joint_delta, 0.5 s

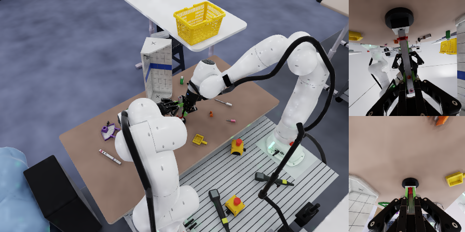R joints 14 6 26 -133 26 152 117, 425 -18 61, 3 35 -94, -99 11 1, 15. L joints -13 8 -6 -134 -92 106 -37, 429 15 160, -11 -98 -17, 99 -11 0, 19. Camera -274 578 1171, 50 -38 -78, -60 -80 0

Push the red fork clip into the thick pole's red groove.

R501503500503494500507516 L499500501500499500500481
